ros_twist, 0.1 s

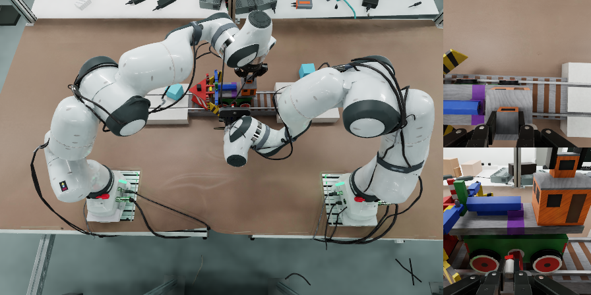R 341 -10 114, 87 2 -50, 3 -100 0, 13. L 423 -76 231, 13 1 -99, 5 -100 0, 29. Camera -248 14 1157, 36 2 -93, 1 -100 -2

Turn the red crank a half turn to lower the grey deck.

right_twist: {linear: {x: 0.008, y: 0.009, z: -0.002}, angular: {x: 0.08, y: -0.01, z: 0.01}}
right_gripper: {position: 0.000}
left_twist: {linear: {x: 0.009, y: -0.008, z: -0.002}, angular: {x: 0.00, y: 0.00, z: 0.09}}
left_gripper: {position: 0.029}
